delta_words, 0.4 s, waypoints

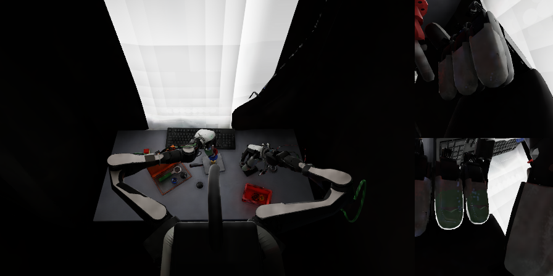R 197 1033 513, -89 41 -20, 0 -44 -90, 42, tips 37 103 77, 40 38 86, 18 74 8, 34 71 -5, 48 69 -18. L 34 991 581, 68 72 -14, 22 -1 98, 36, tips 29 -100 90, 32 -41 96, 16 -73 20, 28 -76 2, 48 -71 -4. Camera 1170, 0 83 55, 100 0 0

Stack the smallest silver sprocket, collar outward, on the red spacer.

R left 51 up 18 near 35 tipnear 27 cw 5 tipleft 8 close 10t500500500i500500500 L left 1 up 75 near 2 tipaway 2 cw 2 open 10t500499500i500502501
